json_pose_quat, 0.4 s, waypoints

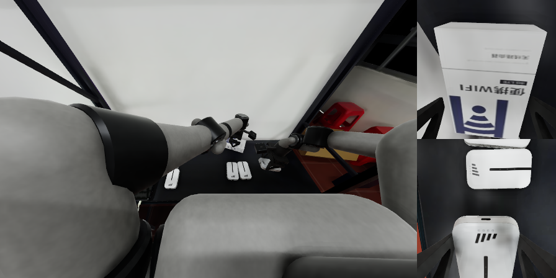R 379 -224 115, 0 26 -97, 100 0 0, 63. L 590 -115 52, 11 0 -99, -93 35 -10, 89. Base. Camera 62 62 608, 70 0 -72, 0 -100 0
{"right": {"position": [0.379, -0.224, 0.115], "rotation": [0.093, -0.701, -0.701, -0.091], "gripper": 0.063}, "left": {"position": [0.590, -0.115, 0.052], "rotation": [0.044, -0.571, 0.819, -0.029], "gripper": 0.089}, "base": [0.000, 0.000, 0.000]}

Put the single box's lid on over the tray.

{"right": {"gripper": 0.058}, "left": {"position": [0.585, -0.114, 0.035], "rotation": [0.016, -0.574, 0.819, 0.004], "gripper": 0.090}}
